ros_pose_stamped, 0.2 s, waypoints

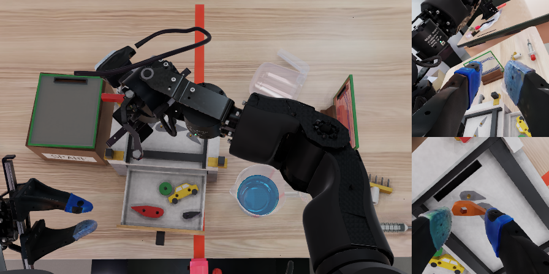R 308 84 152, 14 16 -98, 71 -70 -1, 27. L 120 127 324, 6 -100 1, -82 -5 -56, 20. Camera 44 -13 896, 29 0 -96, -1 -100 0
right_pose: {position: {x: 0.3075, y: 0.0844, z: 0.1517}, orientation: {x: -0.917, y: -0.383, z: -0.097, w: 0.047}}
right_gripper: {position: 0.0267}
left_pose: {position: {x: 0.1198, y: 0.1270, z: 0.3239}, orientation: {x: 0.348, y: -0.613, z: 0.638, w: 0.312}}
left_gripper: {position: 0.0196}

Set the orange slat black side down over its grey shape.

right_pose: {position: {x: 0.3073, y: 0.0834, z: 0.1421}, orientation: {x: -0.916, y: -0.387, z: -0.098, w: 0.045}}
right_gripper: {position: 0.0164}
left_pose: {position: {x: 0.1199, y: 0.1268, z: 0.3239}, orientation: {x: 0.347, y: -0.613, z: 0.638, w: 0.313}}
left_gripper: {position: 0.0198}
